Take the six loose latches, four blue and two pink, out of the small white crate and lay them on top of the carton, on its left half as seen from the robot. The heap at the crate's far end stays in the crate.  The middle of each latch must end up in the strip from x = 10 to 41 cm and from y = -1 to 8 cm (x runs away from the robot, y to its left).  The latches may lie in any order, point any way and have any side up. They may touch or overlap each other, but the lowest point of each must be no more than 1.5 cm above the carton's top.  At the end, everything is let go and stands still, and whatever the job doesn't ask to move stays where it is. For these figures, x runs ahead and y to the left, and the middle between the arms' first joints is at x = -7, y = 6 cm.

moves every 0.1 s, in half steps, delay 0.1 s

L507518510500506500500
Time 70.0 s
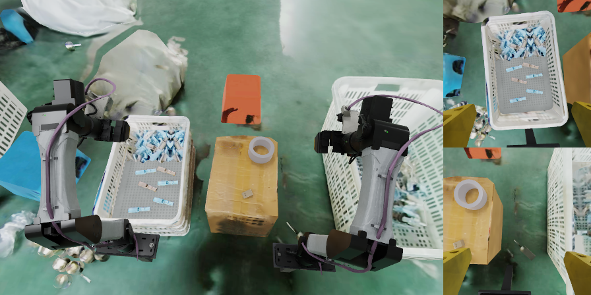C558 R589659355503589545600500494094 L414656365505587550600499492094

L513536519498514500500
L520558529498526500500
L526566539500536500500
L526556539502536500500
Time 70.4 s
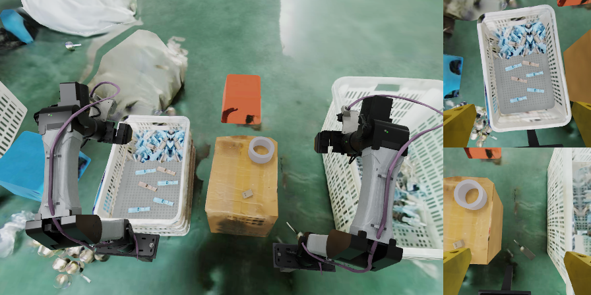C558 R589659355503589545600500494094 L414663366507588547599499487094

L531556544502542500500
L533560546502548498500
L528546536502540498500
L530552534502544498500
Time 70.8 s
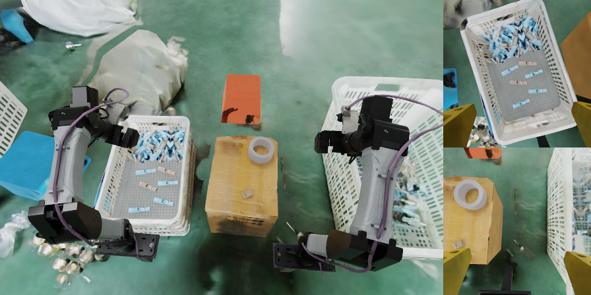C558 R589659355503589545600500494094 L417673372514589543595500470094

L532552534502548498500
L534564536500556498500
L536572536498560498500
L536570532500562498495
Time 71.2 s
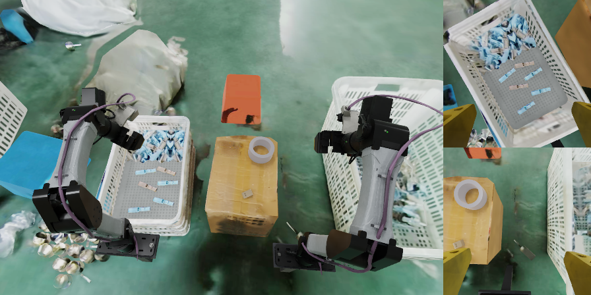C558 R589659355503589545600500494094 L420682377522590538587500450094

L536566530500562498495
L536564528500564498490
L536564526500564498492
L533562524500564498487
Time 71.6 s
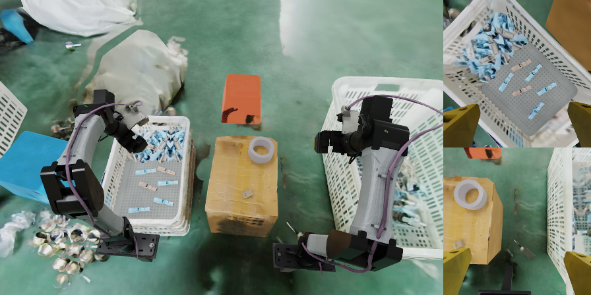C558 R589659355503589545600500494094 L423696382531592526567499426083

L534556526502562498491
L532554526504562498486
L532552528504562498490
L532554526504562498486
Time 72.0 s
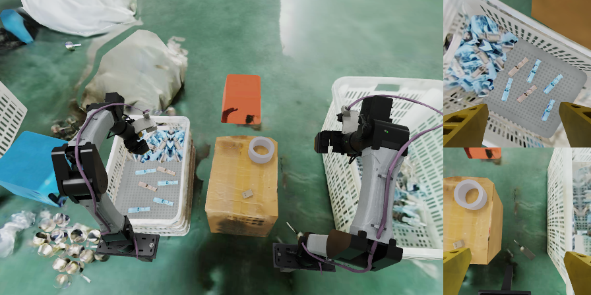C558 R589659355503589545600500494094 L426706385534593516547498412067

L529558524502562496491
L529562520502562496489
L529566516500560496493
L529572512500560496493
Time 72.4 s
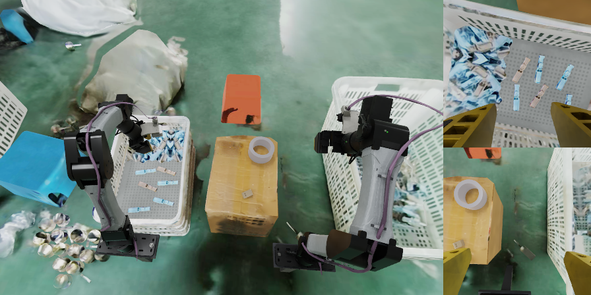C558 R589659355503589545600500494094 L428717390535593507520499402052

L527576510500560498500
L520582505500558498500
L514584499500556500500
L508566496500546500500
